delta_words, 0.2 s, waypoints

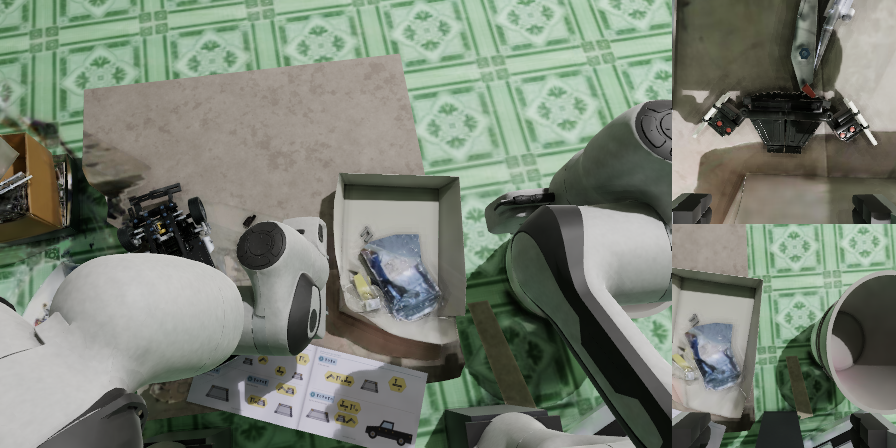R 294 674 207, 2 100 1, 100 -2 9, 78. L -24 916 166, 26 97 -1, 1 1 100, 78. Camera 989, 0 96 29, 100 0 0

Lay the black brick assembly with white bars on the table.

L down 5 tipaway 0 open 1
